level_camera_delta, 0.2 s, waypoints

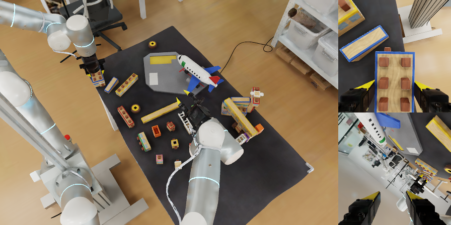R 62 1043 697, -56 0 83, -63 64 -43, 46. L -416 1206 959, 0 100 1, -94 0 -34, 63. Camera 1260, 0 87 50, 100 0 0

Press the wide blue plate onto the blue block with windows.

R500500500500500500501 L499502500500500500460
